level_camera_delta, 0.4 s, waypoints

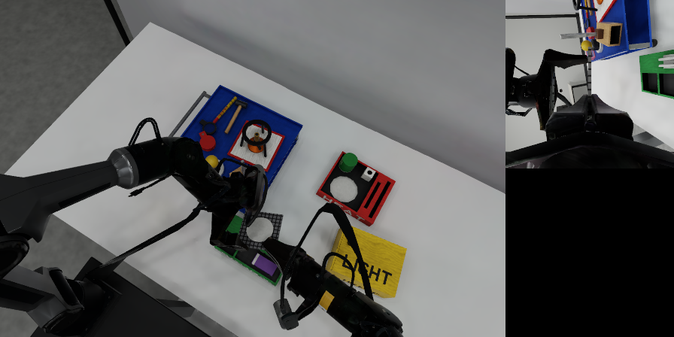R 36 628 107, -70 30 64, 16 95 -27, 4. L -8 634 152, 50 82 -29, 23 19 95, 90. Camera 835, 0 92 39, 100 0 0

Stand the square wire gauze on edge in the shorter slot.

R508497506496510507496 L480446531509496491496
